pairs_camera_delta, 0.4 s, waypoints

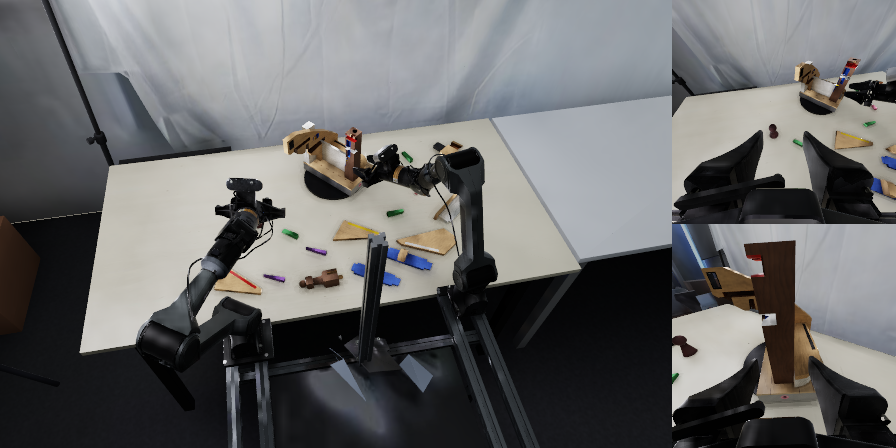R 87 -185 1466, -74 -30 60, 64 -59 49, 63. L -202 -56 1175, 1 -35 94, 100 4 1, 48. Camera 1146, 0 -63 -78

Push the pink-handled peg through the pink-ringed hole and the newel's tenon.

R: position x=+100 y=-45 z=-69 rotation rx=+2.2 ry=+20.6 rz=+16.4 grip=-27 | L: position x=+0 y=+0 z=+0 rotation rx=+0.0 ry=+0.0 rz=+0.1 grip=-1
